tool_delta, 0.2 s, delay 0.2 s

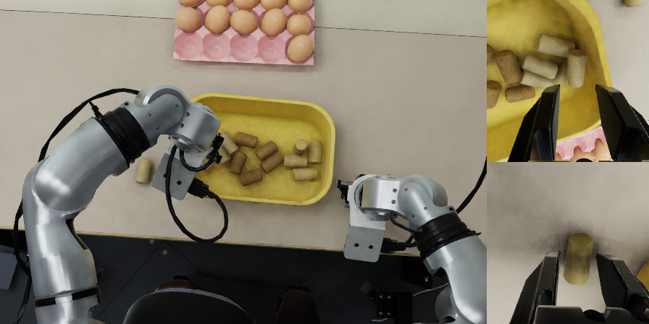R 183 887 168, 2 99 15, -99 0 13, 29. L -73 819 242, -8 98 19, -89 -16 43, 28. Camera 904, 0 97 25, 100 0 0

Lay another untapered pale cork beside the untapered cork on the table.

R495500465500500500493 L489499497496497505501
